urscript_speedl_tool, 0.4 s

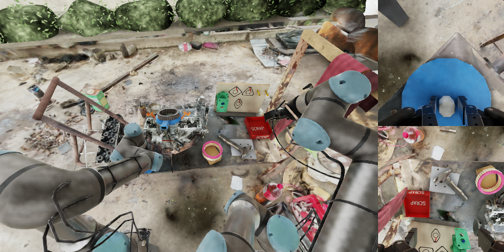R 351 506 451, -5 88 48, -99 0 -10, 88. L -273 896 464, 0 100 0, -76 0 65, 35. Camera 924, -1 77 63, 100 2 0

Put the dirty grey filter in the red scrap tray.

speedl(in_tool([0.000, 0.000, 0.000, 0.00, 0.00, 0.00]), a=5) # right
rq_move(0) # right
speedl(in_tool([0.001, 0.000, -0.049, 0.00, 0.00, 0.00]), a=5) # left
rq_move(155) # left
